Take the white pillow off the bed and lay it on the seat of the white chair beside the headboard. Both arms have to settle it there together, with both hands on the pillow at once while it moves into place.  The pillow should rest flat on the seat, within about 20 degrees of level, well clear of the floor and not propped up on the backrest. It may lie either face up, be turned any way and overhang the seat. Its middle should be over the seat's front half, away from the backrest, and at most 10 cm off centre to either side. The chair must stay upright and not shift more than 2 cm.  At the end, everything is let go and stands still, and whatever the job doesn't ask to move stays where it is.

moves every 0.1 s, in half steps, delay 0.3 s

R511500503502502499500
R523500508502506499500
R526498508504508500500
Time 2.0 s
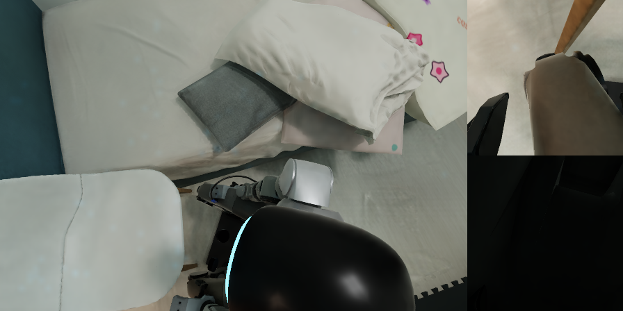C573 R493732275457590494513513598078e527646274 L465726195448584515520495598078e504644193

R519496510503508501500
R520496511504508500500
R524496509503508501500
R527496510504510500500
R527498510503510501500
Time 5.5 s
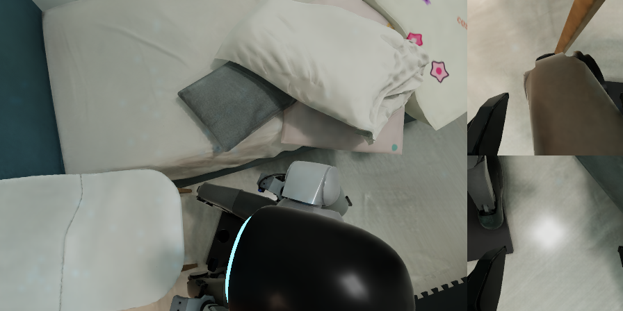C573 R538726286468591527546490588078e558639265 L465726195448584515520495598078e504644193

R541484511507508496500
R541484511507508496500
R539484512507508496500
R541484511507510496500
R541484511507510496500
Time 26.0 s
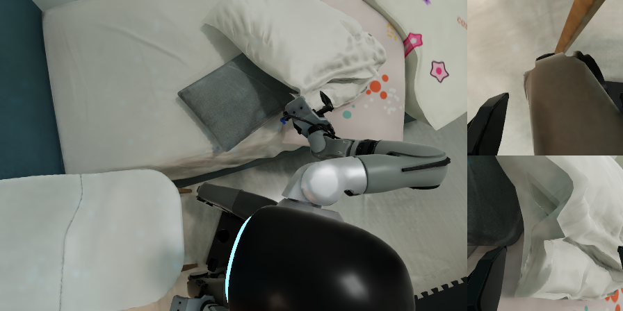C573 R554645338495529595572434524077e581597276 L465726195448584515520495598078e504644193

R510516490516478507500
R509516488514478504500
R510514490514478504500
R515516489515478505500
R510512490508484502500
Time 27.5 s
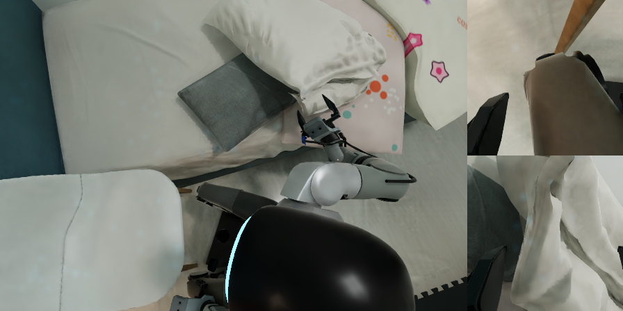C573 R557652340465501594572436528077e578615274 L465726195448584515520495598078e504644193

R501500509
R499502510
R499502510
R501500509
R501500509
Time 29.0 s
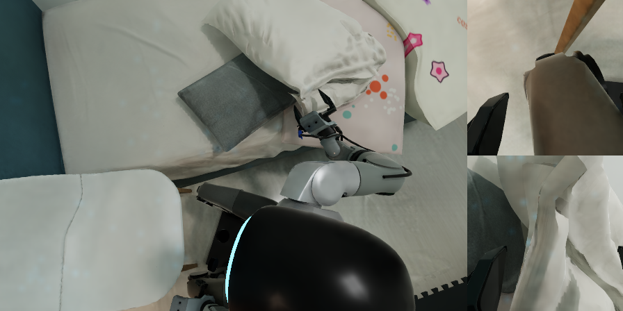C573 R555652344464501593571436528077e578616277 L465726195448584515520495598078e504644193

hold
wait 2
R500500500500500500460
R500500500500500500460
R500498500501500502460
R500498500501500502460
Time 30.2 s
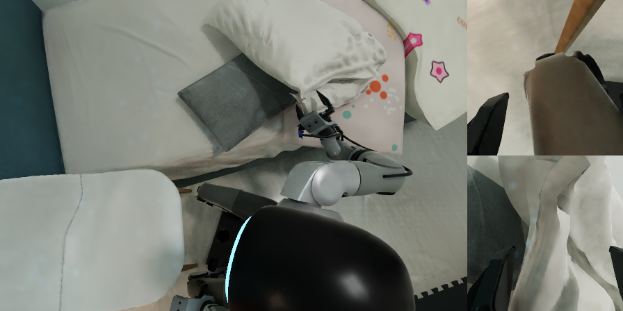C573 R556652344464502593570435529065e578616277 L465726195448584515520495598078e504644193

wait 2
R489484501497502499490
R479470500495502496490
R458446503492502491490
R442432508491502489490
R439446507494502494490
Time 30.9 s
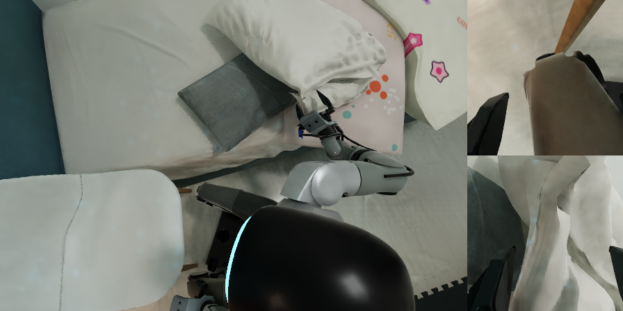C573 R555651344464504593570435529065e578614277 L465726195448584515520495598078e504644193

R449470504497504499490
R459484501
R461486500499502498490
R461486500500502496490
R462488501
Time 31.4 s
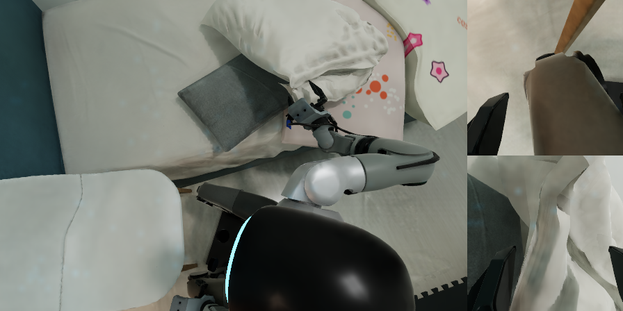C573 R546641345467510594567433531064e581601279 L465726195448584515520495598078e504644193

R474490499
R472490500501500497490
R467488498
R461488500501500497490
R461486500502502499490
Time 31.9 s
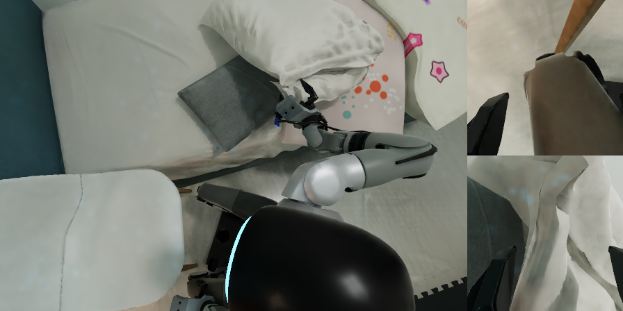C573 R540639345470512595567431530064e580600283 L465726195448584515520495598078e504644193

R458486499
R460486498502500499490
R469488499
R468488497502500499490
R465488495
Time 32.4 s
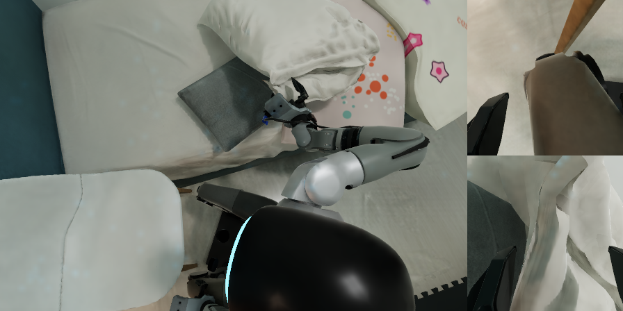C573 R533638345473513595566431528064e578600287 L465726195448584515520495598078e504644193

R459488493502500499490
R459486493
R458486492502500499490
R458486492
R469488495
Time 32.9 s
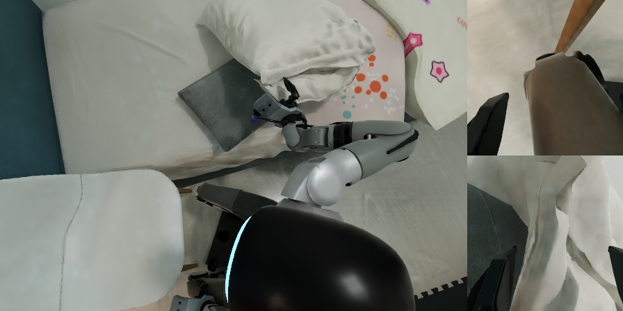C573 R528637344475514596566430527064e576602291 L465726195448584515520495598078e504644193

R470490492502498499490
R466490489
R460490486502500499490
R462490485
R463492484503500498490
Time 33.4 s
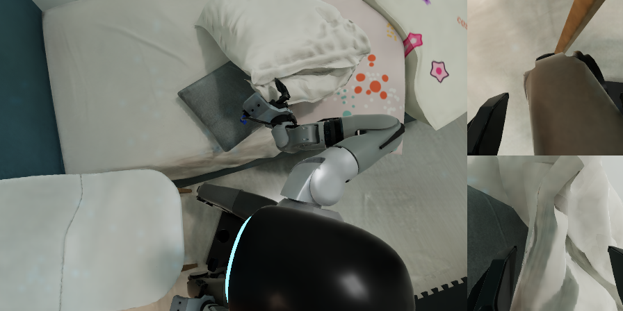C573 R522636343477515596566429527063e572605296 L465726195448584515520495598078e504644193

R463492484
R472492488
R472492488503498498490e479534507
R468490488502500499490e472542507
R462488485
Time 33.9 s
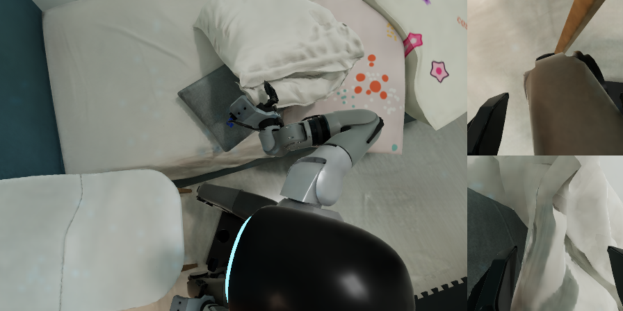C573 R515636341480516597566429525062e566611302 L465726195448584515520495598078e504644193

R464490486
R467490487503498498490
R468490488e458578478
R471492489505498497490e458580471
R474486492507498496490
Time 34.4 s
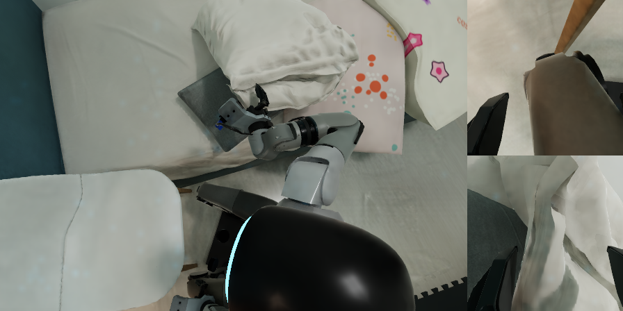C573 R509635338481516597566429525062e559619303 L465726195448584515520495598078e504644193

R475484493509496495490
R477488492506496494490
R478490494506496494490
R480490493506496494490
R481490495504496495490
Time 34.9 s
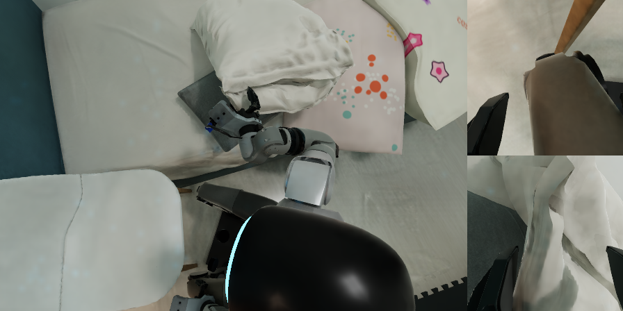C573 R504635336483517597567430524061e551632298 L465726195448584515520495598078e504644193

R483492494504496495490
R484492496504496495490
R484492496505496497490
R483492494504496495490
R483492494504496495490
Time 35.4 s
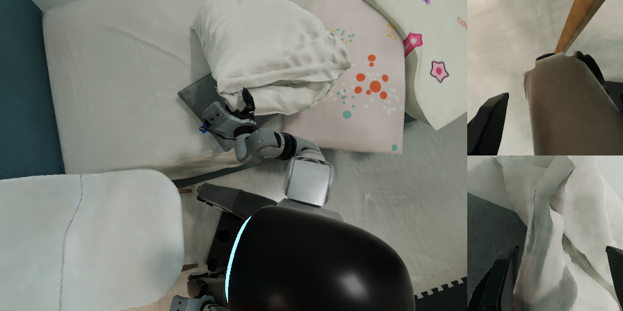C573 R501635335484517597567430523060e545637295 L465726195448584515520495598078e504644193

R485494495504496495490
R485494495505496497490
R484494496
R483492494
R483492494
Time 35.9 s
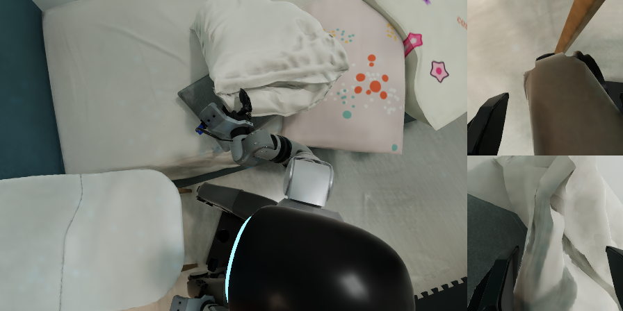C573 R499634335485516597567429522060e541639293 L465726195448584515520495598078e504644193

R483492494502498496490
R483492494
R485492495
R488490495
R488490495
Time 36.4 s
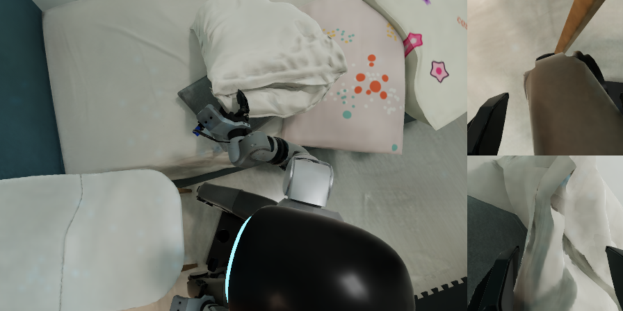C573 R498635334485515598567429521060e539640293 L465726195448584515520495598078e504644193

R489490497
R489490497
R491492496
R494494497
R496494498
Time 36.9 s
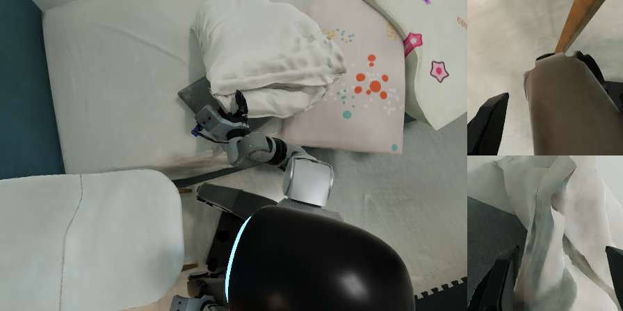C573 R497634334485515598567429521060e539640293 L465726195448584515520495598078e504644193

R496494498
R499494498
R499496498
R499496498
R499496498
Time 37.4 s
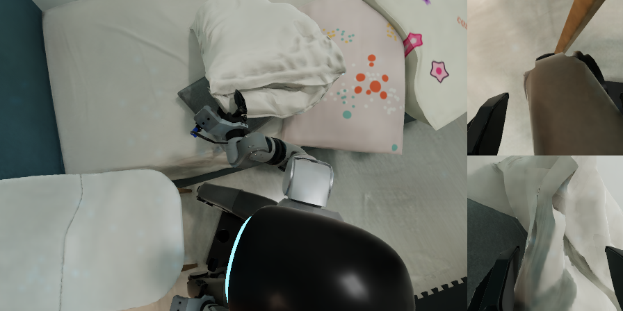C573 R496634334484514598566428521059e538640293 L465726195448584515520495598078e504644193

R499496498
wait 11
R489500497500500500490
R477500492
R472502491
R472506488
R471506489
R470506487
R467506487
R466508485495498496490
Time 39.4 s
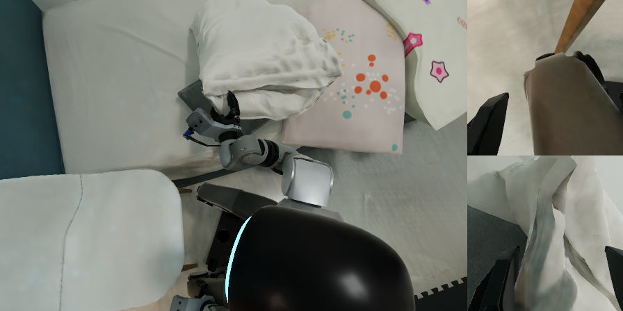C573 R491633332483511598567428520059e533641292 L465726195448584515520495598078e504644193

R469508486495498496490
R469508483495498496490
R468510481495498496490
R466510478495496496490
R466512478495496496490
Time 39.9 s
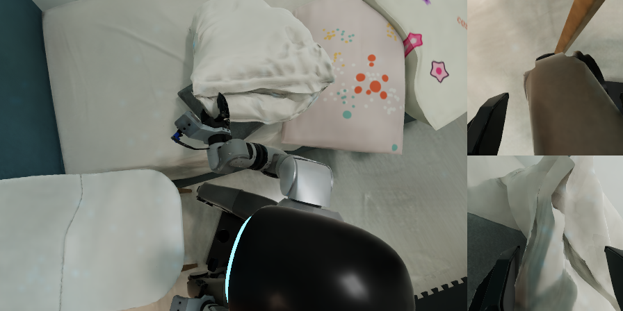C573 R485633331484509598568429518058e527641290 L465726195448584515520495598078e504644193

R464512477495496496490
R466512478495496496490
R469512474495496496490
R471512470495494496490
R470512469496494498490
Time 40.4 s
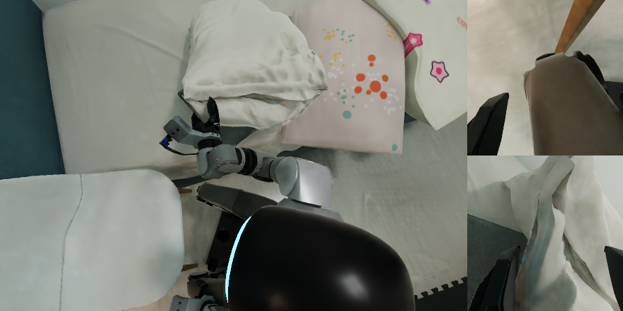C573 R479633328484509598568428517058e521642288 L465726195448584515520495598078e504644193

R469510467496494498490
R468510465496494498490
R470510469497494499490
R470510469
R469510467
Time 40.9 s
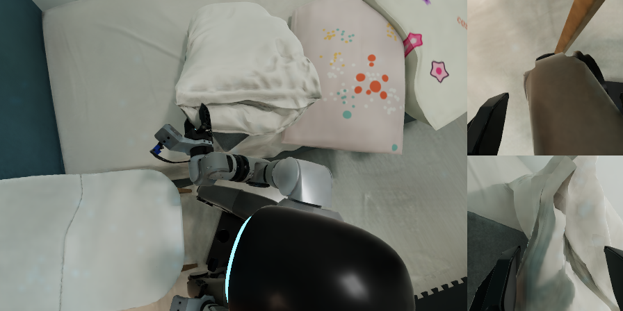C573 R474634323484509598566427518058e516642284 L465726195448584515520495598078e504644193

R468510465497496502490
R468510465497496502490
R469508467497494502490
R471506470498494504490e486500464
R477504476498494504490e490500467
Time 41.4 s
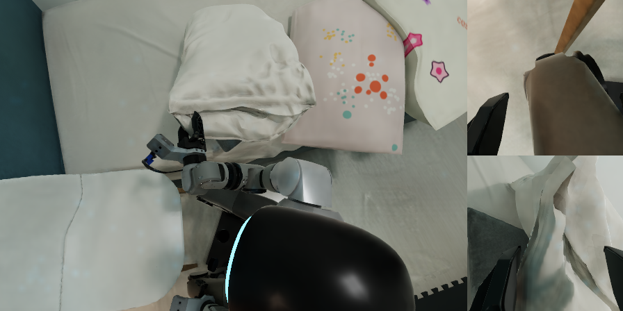C573 R470635318484509598565426517057e513642280 L465726195448584515520495598078e504644193

R481508479498494504490
R482512480499494503490
R483516478499494503490
R483516478498494504490
R483514478498494504490
